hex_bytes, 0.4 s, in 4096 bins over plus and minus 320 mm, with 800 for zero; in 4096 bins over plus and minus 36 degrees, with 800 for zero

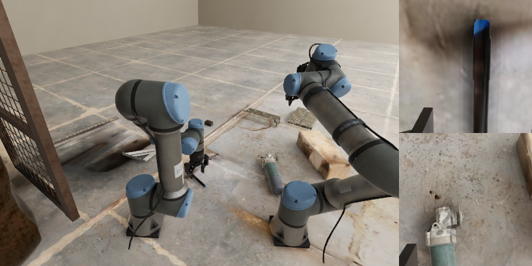R 463 472 1046, 4 88 48, 100 -1 -8, 88. L -15 862 1012, 0 100 -1, 80 0 60, 71. Camera 900, 0 51 86, 100 0 0

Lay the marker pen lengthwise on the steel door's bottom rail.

8008008008008008000027FF80182A7FF8007F238A
